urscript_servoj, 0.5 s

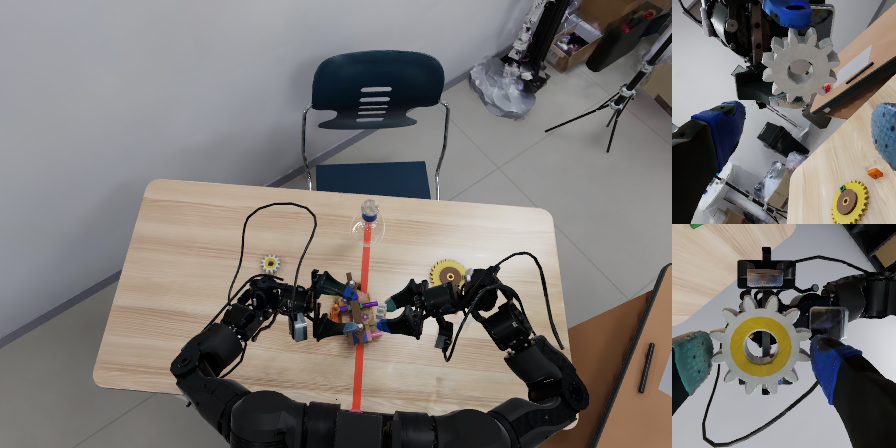R joints 51 53 -51 101 -67 -25 71, 233 -29 315, -19 83 -52, -79 18 58, 52. L joints -37 -45 58 77 15 -13 -77, 240 27 302, -14 -97 18, -60 -6 -80, 69. Camera -28 50 1249, 44 3 -90, 9 -100 1
servoj([0.8830, 0.9290, -0.8825, 1.7552, -1.1710, -0.4424, 1.2470]) # right
rq_move(113) # right
servoj([-0.6410, -0.7813, 1.0206, 1.3357, 0.2573, -0.2210, -1.3382]) # left
rq_move(68) # left

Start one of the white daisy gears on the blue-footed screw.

servoj([0.7413, 0.9549, -0.8495, 1.6910, -1.0701, -0.6287, 1.1029]) # right
rq_move(225) # right
servoj([-0.5241, -0.8694, 0.9401, 1.3863, 0.1228, -0.1217, -1.1948]) # left
rq_move(36) # left
